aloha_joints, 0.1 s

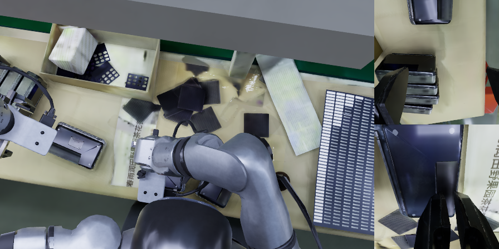R joints -136 -2 115 -4 35 5 40, 179 81 46, 8 0 -100, -1 100 0, 10. L joints -77 120 -71 -1 -14 -24 -85, 175 342 137, -1 4 -100, -97 24 2, 79. Camera 94 12 935, 18 3 -98, 16 -99 0
[-1.338, 2.096, -1.246, -0.019, -0.236, -0.413, -1.480, 0.99, -2.376, -0.030, 2.011, -0.071, 0.618, 0.094, 0.700, 0.12]

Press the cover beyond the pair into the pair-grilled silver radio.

[-1.338, 2.096, -1.246, -0.019, -0.236, -0.413, -1.480, 1.00, -2.370, -0.023, 2.017, -0.071, 0.618, 0.107, 0.690, 0.12]
